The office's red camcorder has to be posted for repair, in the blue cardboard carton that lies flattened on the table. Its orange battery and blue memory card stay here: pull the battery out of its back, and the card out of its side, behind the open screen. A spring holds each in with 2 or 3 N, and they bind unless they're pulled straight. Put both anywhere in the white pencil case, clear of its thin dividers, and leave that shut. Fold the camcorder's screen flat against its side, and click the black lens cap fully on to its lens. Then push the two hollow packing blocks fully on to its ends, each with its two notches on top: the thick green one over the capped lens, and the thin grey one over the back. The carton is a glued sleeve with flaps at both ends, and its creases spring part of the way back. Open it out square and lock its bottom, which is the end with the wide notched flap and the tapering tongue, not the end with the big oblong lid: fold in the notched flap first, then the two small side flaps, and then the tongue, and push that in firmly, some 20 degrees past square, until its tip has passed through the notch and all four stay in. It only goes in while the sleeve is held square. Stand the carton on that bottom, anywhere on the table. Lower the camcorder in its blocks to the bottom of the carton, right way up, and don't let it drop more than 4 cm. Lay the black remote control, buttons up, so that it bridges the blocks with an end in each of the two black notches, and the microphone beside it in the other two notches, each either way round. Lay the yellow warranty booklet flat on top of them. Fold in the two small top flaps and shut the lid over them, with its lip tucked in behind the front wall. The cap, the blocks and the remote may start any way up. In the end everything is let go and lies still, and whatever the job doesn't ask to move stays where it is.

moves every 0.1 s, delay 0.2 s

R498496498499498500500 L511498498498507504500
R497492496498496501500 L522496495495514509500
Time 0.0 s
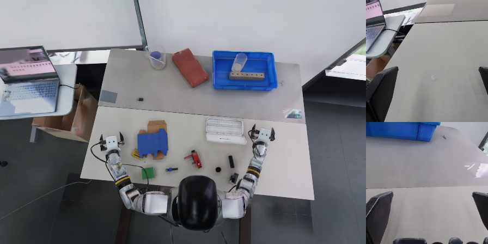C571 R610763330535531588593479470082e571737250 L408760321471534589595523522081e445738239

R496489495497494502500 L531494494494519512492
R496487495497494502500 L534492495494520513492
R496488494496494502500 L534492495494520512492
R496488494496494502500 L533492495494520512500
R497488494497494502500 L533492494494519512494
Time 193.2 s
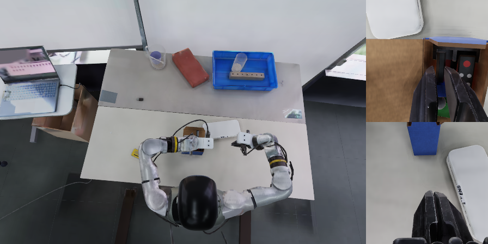C571 R558741300434575506510501600000e587693253 L520753304528594519496521402008e470693287

L499503498
L499503497
L499503498
L499502498
hold
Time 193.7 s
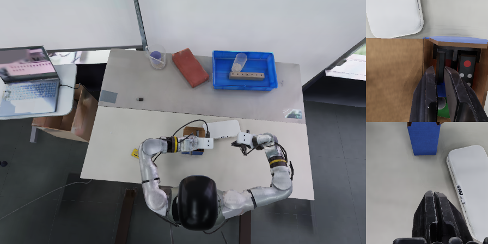C571 R558741300434575506510501600000e587693253 L520753304528594519496520402008e470693287

hold
hold
hold
L499503500
L499506500
L499508500
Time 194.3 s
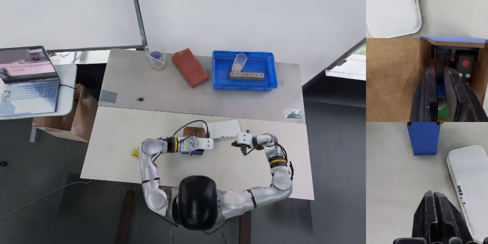C571 R558741300434575506510501600000e587693253 L519754303528594518496520402008e470693287

L499508501
L500505501
L500502501
L501500501500501499514
L501500501500501499505
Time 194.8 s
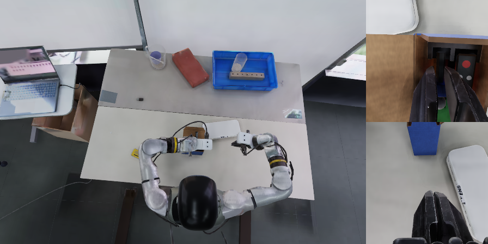C571 R558741300434575506510501600000e587693253 L519756303528594518496520402008e469695287

hold
hold
hold
hold
hold
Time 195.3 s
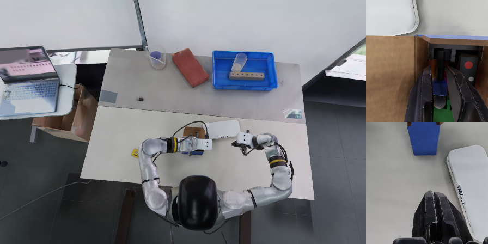C571 R558741300434575506510501600000e587693253 L519756303529594518495520402013e469693287

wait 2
L497491498
L494482496
L495461495
L500445495
L486458495498502502509
L471479492497503503509
L466495492497505504506
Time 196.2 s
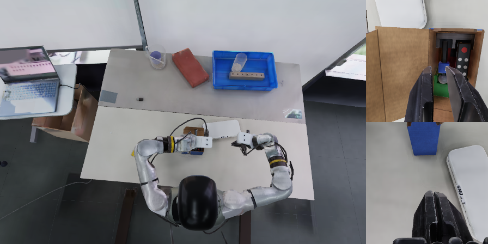C571 R558741300434575506510501600000e587693253 L516741303529594518495520402016e464686284

L466502493498506504512
L464507495499506504511
L461510495499506505506
L474509495499505504500
L474509495499505504511e481507488
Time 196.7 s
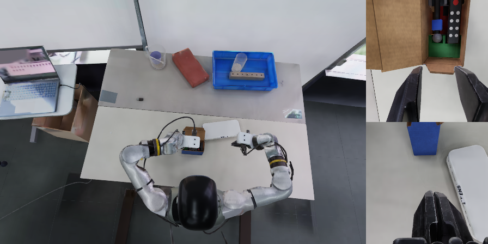C571 R558741300434575506510501600000e587693253 L499741302524596514490517402031e453683278

L469510495498506504511e479508485
L460510497499506504507
L474506497500506503500
L474509495499506503509
L470511494498506504508
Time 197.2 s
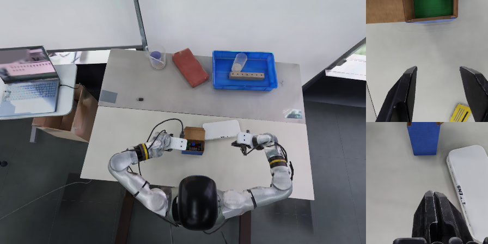C571 R558741300434575506510501600000e587693253 L485744301520597511484515402042e443685271

L461513494498505505505
L473509496498505504500
L473510495498505504506
L469513494497506504506
L461516493497506505500
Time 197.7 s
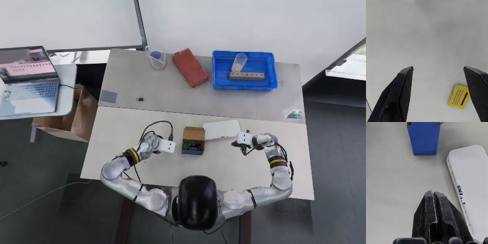C571 R558741300434575506510501600000e587693253 L473748299516598508476512404052e437686264

L474512495498506504500
L474512494498506505500
L470514492497507505500
L464516491497506506500
L474513493497506504500
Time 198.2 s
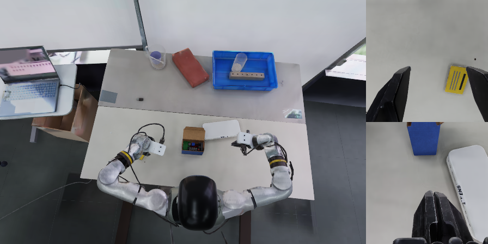C571 R558741300434575506510501600000e587693253 L459753297510599504468507406055e434688260

L478511494498505504500
L481510494498504503500
L481510494498503503500
L484508495498503502500
L487507496498502502500
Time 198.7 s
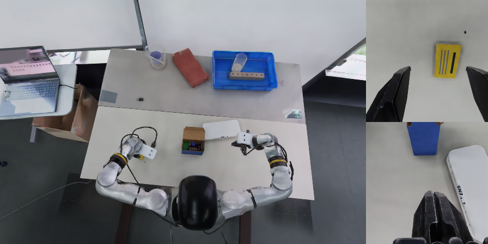C571 R558741300434575506510501600000e587693253 L448758295503600501460502408055e433689257

L490506496
L491506496499501501500
L493505497499501501500
L492505497499501501500
L492505497498501501500
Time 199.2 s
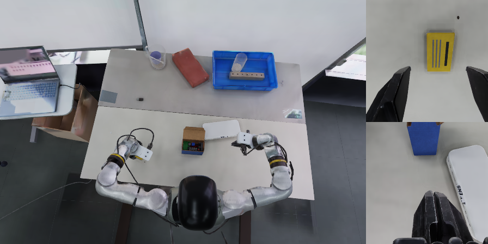C571 R558741300434575506510501600000e587693253 L443760295501600500457500410055e433689257

L495504497
L498503498
L499502497
L500502498
L500502498
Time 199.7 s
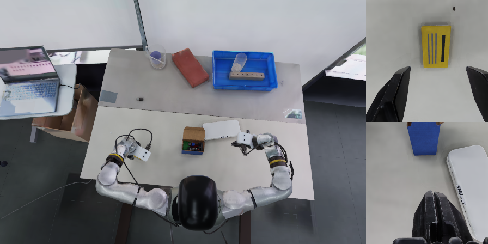C571 R558741300434575506510501600000e587693253 L441761294499600499456499410055e433690257

L500502498
L500501498
hold
hold
L501515501500499500500
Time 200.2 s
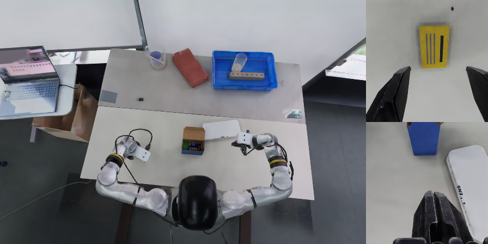C571 R558741300434575506510501600000e587693253 L441761294499600498456498410055e433691258

L501529502500497500500
L499533502501497500500
L497529503502497501500
L498517502
L498507502
L498501501501499500460
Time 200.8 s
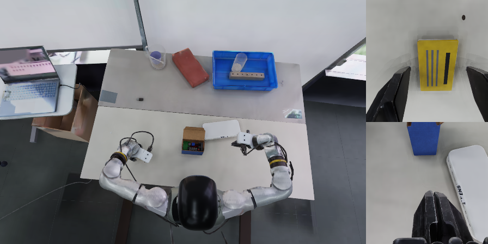C571 R558741300434575506510501600000e587693253 L442773294500600498457498410055e434694262

L498501501500499500460
L499499501501500500460
L500499501500500500464
L500500500500500500464
L499500500500500500464
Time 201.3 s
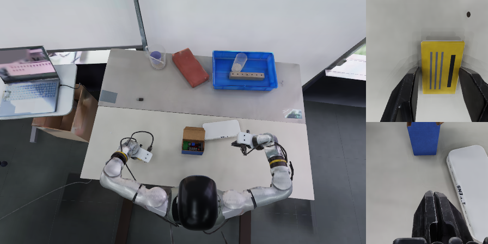C571 R558741300434575506510501600000e587693253 L442773294500600499458499409037e434694262

L504478501
L509457501500499500490
L528451503500496500490
L545458503499495499490
L553463504499493499490
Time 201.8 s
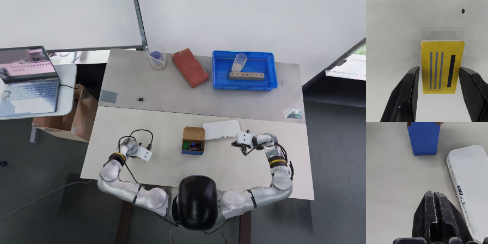C571 R558741300434575506510501600000e587693253 L444762295499600500461499408037e434690261

L553462504499492499490
L553461505499492500490
L552461505500492500490e517492526
L546468504500492500490e520494526
L542474506501492499490
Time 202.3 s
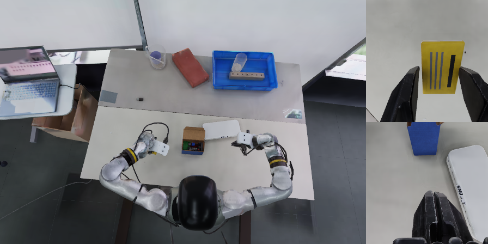C571 R558741300434575506510501600000e587693253 L468746297499600498468498405037e439685266

L539477506501493499490
L540483507502493499490
L541487508502492499490
L542490508502492499490
L527491507502494499490
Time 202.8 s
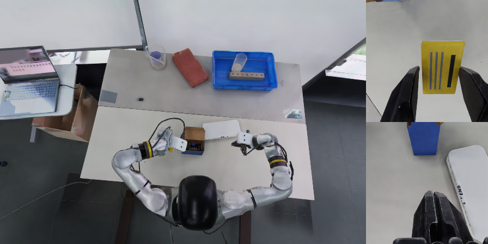C571 R558741300434575506510501600000e587693253 L486739297499600497477496403037e451683277

L526492508503494499490
L532492509503494499490
L540493509503495499490
L527492509503494498490
L522493507502495498490
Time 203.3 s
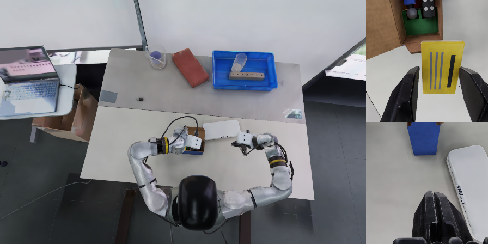C571 R558741300434575506510501600000e587693253 L500738298498600497484497401037e464683283

L521493507502495498490
L522493506502497499490
L518493506503497499490
L514493506503497499490
L512494505502498499490
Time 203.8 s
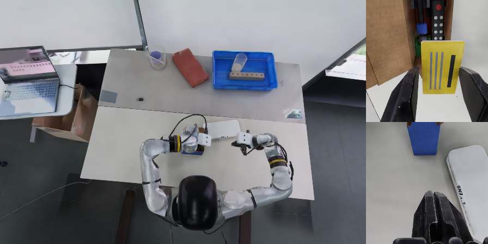C571 R558741300434575506510501600000e587693253 L509737300499600498489497401037e474684285

L511494505
L511494505
L510494505503499499490
L510494505503498499490
L507495505503499499490e507492497
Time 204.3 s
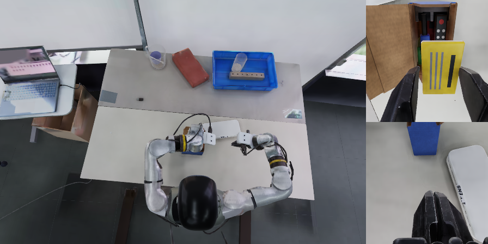C571 R558741300434575506510501600000e587693253 L513737300499600497492497400037e478684285

L505494504e504492497
L501496503
L500497503
L501497503
L501497503
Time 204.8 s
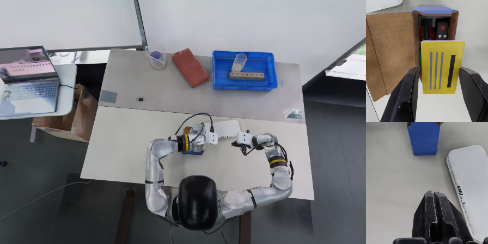C571 R558741300434575506510501600000e587693253 L515736300499600498493498400037e480683285

L501497502
L501497502
L500498501
hold
hold
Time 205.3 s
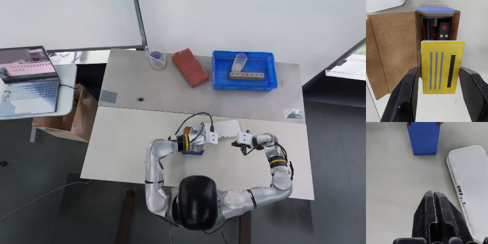C571 R558741300434575506510501600000e587693253 L515736301500600499493499400037e480683285

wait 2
L501513501
L502526501499500501490
L502531501
L500526502
L499522502
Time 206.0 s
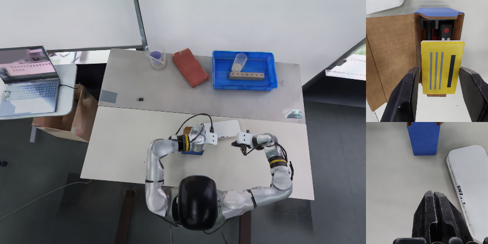C571 R558741300434575506510501600000e587693253 L515742301499600498492498400037e480687286

L500521501
L501518500
L500517500
L500511500
L500506499
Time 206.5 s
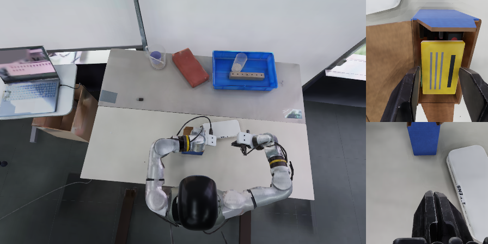C571 R558741300434575506510501600000e587693253 L515750302499600499493499400037e481693287

L500503499500501500514
L499502499500501500505
L499502499
L499502499
L500502500
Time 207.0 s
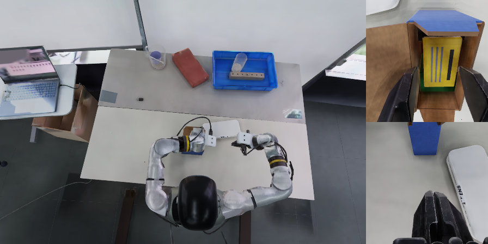C571 R558741300434575506510501600000e587693253 L515751301499600499492499400040e481694287

L500502500
L500502500
L499502499
L499492499
L500483500
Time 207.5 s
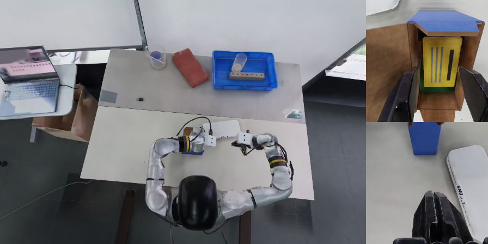C571 R558741300434575506510501600000e587693253 L515751301499600499492499400040e481693287

L500469500
L501460499e501465492
L500459498e501465490
R484499499500500504500 L495469496498499493494
R469499498501500508500 L490479496497499486494
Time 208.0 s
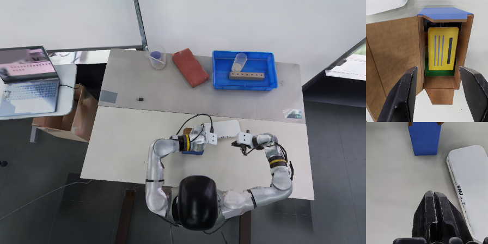C571 R558741300434575506510501600000e587693253 L515739302499600501491501400040e479686286

R470499498500500508500 L492486496498500487500
R468499497500500508500 L495494495499502485494
R464499498500501509500 L493499496499502483494
R468499497500500508500 L493499498499501485500
R467500497500500509500 L497499496500503484493
